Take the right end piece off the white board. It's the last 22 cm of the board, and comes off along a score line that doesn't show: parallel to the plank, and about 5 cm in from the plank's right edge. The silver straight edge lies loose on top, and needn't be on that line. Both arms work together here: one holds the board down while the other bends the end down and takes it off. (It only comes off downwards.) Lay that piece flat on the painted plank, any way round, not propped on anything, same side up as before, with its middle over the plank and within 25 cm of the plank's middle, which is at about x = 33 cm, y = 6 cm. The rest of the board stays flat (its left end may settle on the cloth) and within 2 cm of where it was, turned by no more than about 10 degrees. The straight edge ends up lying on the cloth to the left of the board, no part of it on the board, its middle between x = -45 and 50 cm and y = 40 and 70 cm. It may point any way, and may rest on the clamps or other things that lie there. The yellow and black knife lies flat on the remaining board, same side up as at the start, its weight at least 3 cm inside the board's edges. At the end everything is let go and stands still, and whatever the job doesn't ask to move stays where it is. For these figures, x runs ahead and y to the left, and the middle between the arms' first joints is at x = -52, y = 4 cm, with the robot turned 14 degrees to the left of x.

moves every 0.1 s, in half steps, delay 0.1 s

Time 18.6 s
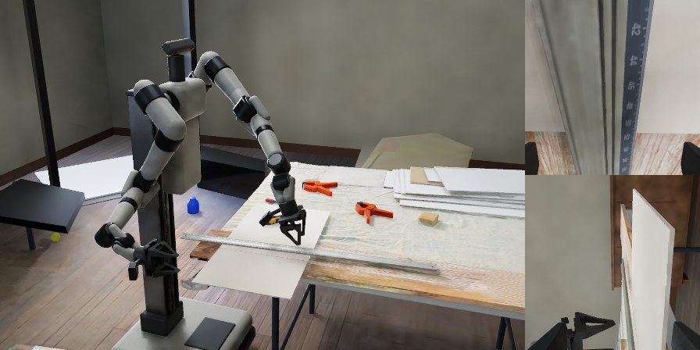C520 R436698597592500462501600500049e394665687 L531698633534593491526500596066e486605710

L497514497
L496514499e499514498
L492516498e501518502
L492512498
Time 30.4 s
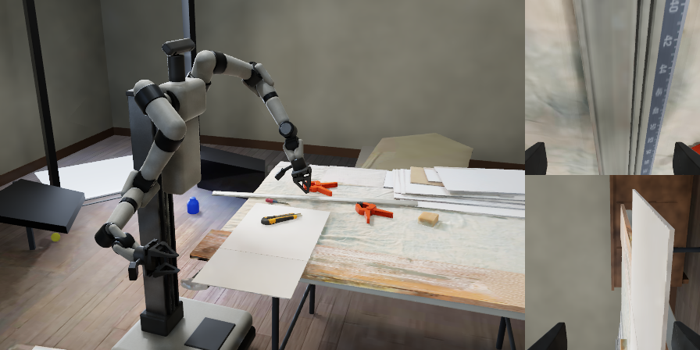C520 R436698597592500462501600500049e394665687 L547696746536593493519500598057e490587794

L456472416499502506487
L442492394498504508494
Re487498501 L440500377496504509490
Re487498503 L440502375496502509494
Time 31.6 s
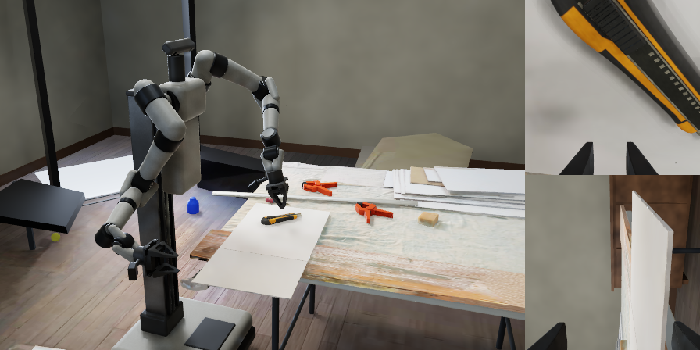C520 R436698596592500461501600500049e393665687 L517691681523596486523508597013e501599768

R506506499 L442502378496502509494
R511512496 L440502377496502509500
R522520495 L441508384498502508494
R525528489 L444512388498500508500
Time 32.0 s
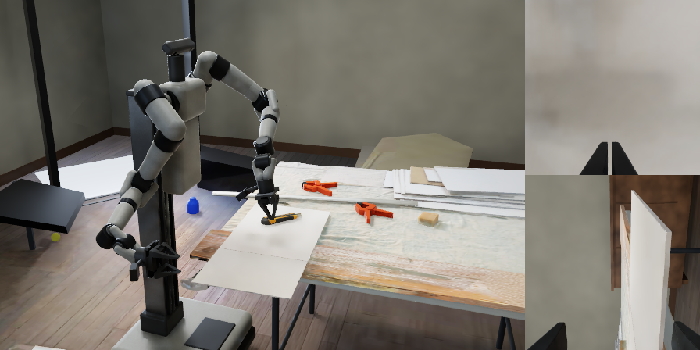C520 R437700596592500461500600500049e393665686 L507692658518597484525512596001e501608750

R538530486 L457526404
R543528481 L466536416
R547522482 L475546439
R545514482 L481548450
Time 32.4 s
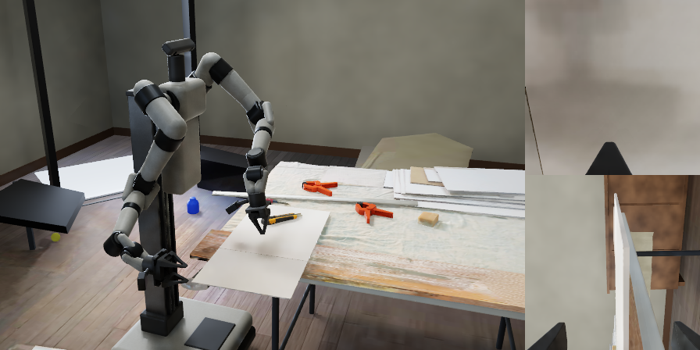C520 R444706594592501461500600501049e395666683 L499697640515597483523513596000e496616734

R543504481 L484542472
R543500481 L487534487
R539500484 L491526504
R532502487 L496526516
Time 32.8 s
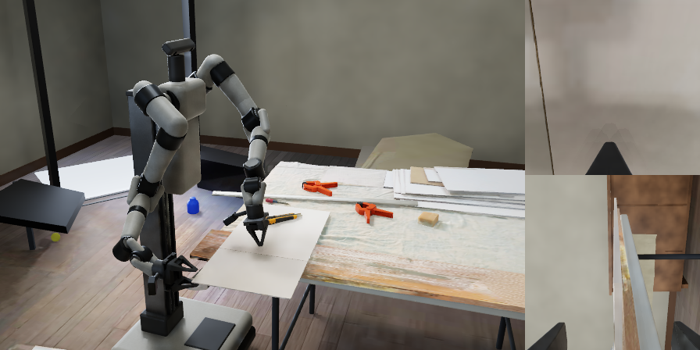C520 R452707590592499461501600500049e399667680 L498704635515597483523513596000e492620728

R521504490 L497524520
R515504495 L500526525
R509504498500500502460 L500526525
R506504499500500502460 L499532531
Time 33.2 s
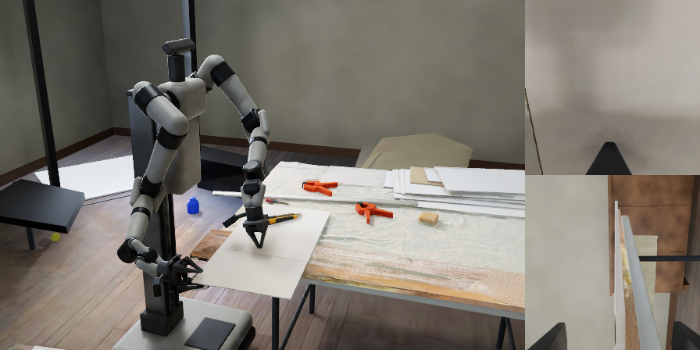C520 R455707589592499461501600500042e401667678 L497706636515597481524515596000e492621729

R504502501500500502466 L499534533
R504502501500500500487 L498536534
R504504501 L499536533506500501500
R504502501 L499536533507500504500
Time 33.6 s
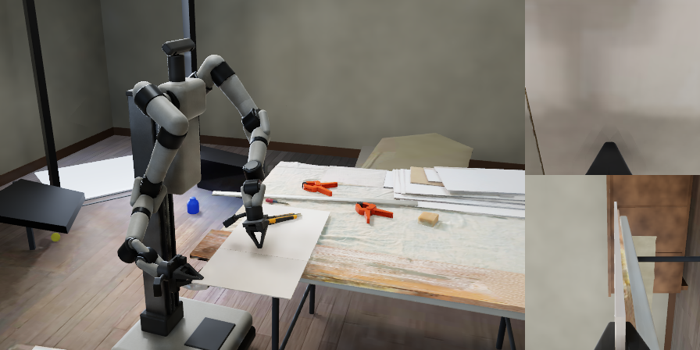C520 R455707588592499461501600500004e401667678 L497706636515597479525517595000e493621730

R504502499 L499536533508498502500
R504500499 L501534533508498502500
L501534533508498502500
L499534533508498502500
L501534533508498502500
L499534533508498502500
L501536533508498502500
L499536533508498502500
R504506501504500499497 L499534533508498502500
R504510499506500499497 L499536533508498502500
R504522501515500495497 L499536533508498502500
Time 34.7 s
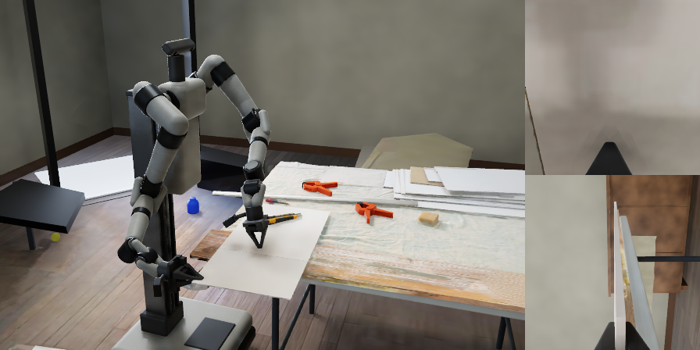C520 R455707588592499461501600501004e401667678 L497706636515597479525517595000e493621730

R503530503522500493497 L499536533508498502500
R505536505528498492497 L499534533508498502500
R505538505530498493497 L499536533508498502500
R504538507530500493497 L500536535508498502500
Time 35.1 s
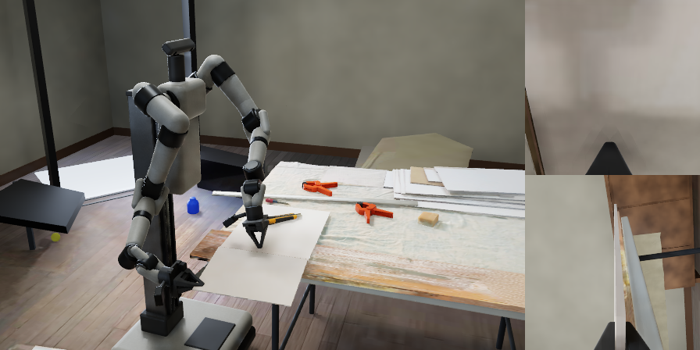C520 R456713589592501460506599516004e404666674 L497706636515597479525517595000e493621730

R506536510528500492497 L500536535508498502500
R505536513529500490497 L500538535508498502500
R505534513529498490497 L500540537508498502500
R506532512527498492497 L500540537510498502500
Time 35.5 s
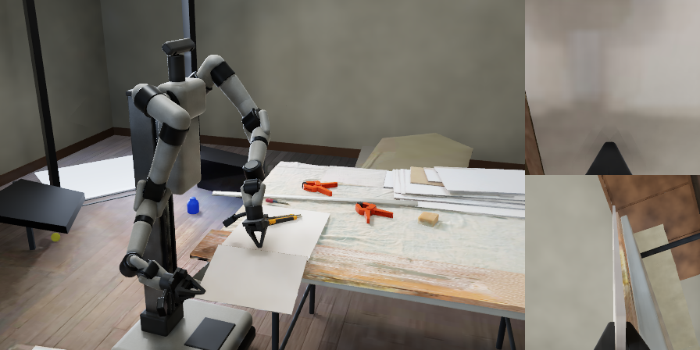C520 R456721590592503460512593535004e406665667 L497705635515596478525518595000e493621730

R503526507522498493497 L500540537510498502500
R499520496513498497497 L502540537510498502500
R497514485507498497497 L502540537510498502500
R493512478 L502540537510498502500
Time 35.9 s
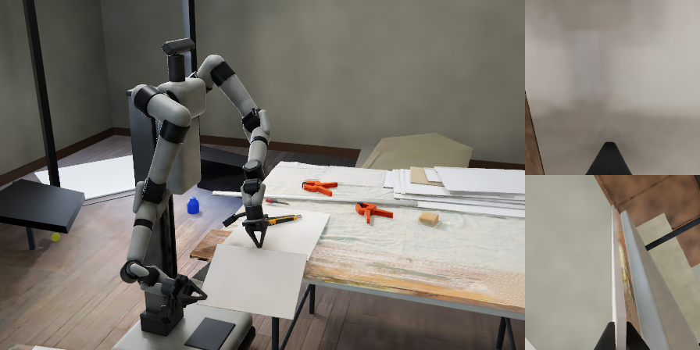C520 R457726592593504463515587547004e407663660 L497705635515596477525519595000e493621730

R486512470e487480450 L501540539510498502500
R483510465497504503497e489478448 L503540540510498500500
R479510466497504505497 L503540540512498501500
R480508471497504505497 L503540540512498501500
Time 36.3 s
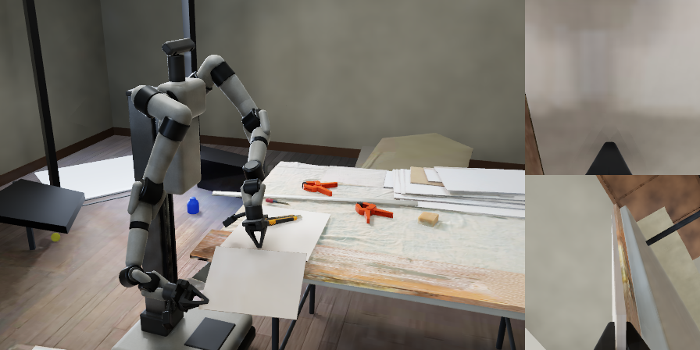C520 R458728589593503464516586549004e406659650 L497706635515596477525519595000e493621730

R482504479 L504536538510498502500
R491500488 L504532536510498500500
R492500490 L504532536510498500500
R494498492 L504532536510498500500
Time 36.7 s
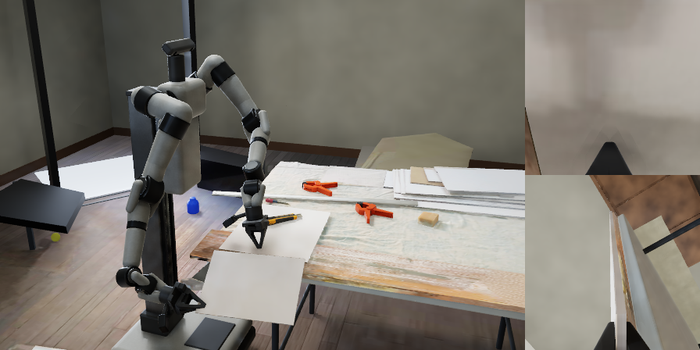C520 R456729586593505463514586548004e407656643 L497706635515596477525519595000e493621730

R493500496 L504534536510498500500
R493500496 L504532536510498500500
R493500496 L504534536510498500500
R495500495 L502532535510498500500
R497500497 L502532535510498500500
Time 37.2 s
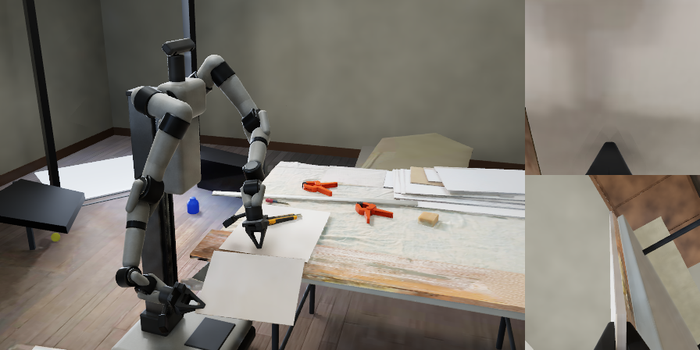C520 R456729586593505463514586548004e407655642 L497706635515596477525519595000e493621730

L504532536510498500500
L504532536510498500500
L504532536510498500500
R499492498496502499497 L503530531510498500500
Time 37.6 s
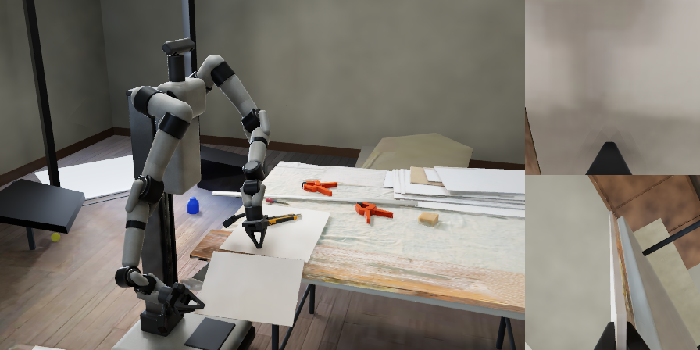C520 R456729586593506463514587548004e407655643 L497706635515596477525519595000e493621730

R497486493494500501497 L504524528510498500500
R497472493487500501497e475534566 L504514519510498500500
R503460503485498501497 L504504511510498500500
R500436500474498504497 L503482507508498502514
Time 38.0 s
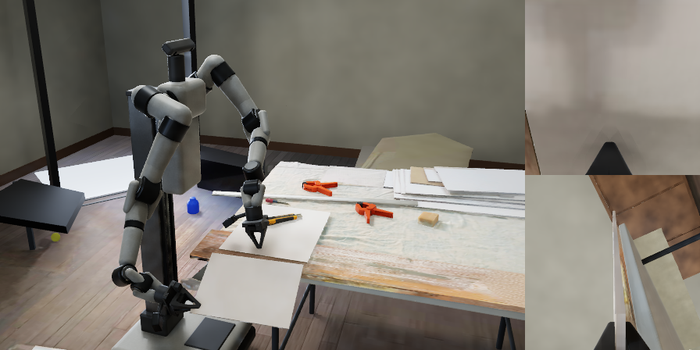C520 R453725582592505461512591540004e403659650 L497706635515597479525517595000e493621730

R497416495465498508497 L502460500506498501506
R509406498461498508497 L500430510504498501518
R520406501461500509497 L495412521503498503512
R548424505467500509497 L494406552505494505528
